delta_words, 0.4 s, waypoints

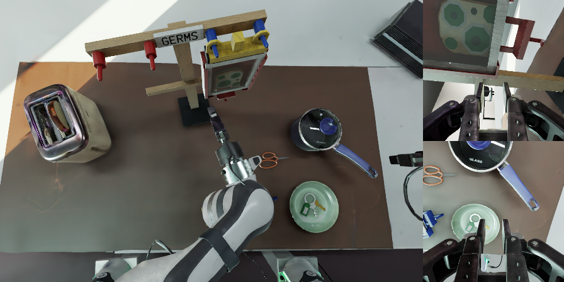R 485 439 20, 0 100 0, 100 0 8, 23. L 14 529 170, -36 9 93, 17 98 -3, 30. Camera 763, 2 99 15, 100 -2 0

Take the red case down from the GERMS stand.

R right 0 tipaway 0 open 1 L right 74 down 42 away 24 tipaway 3 cw 9 tipleft 10 close 1
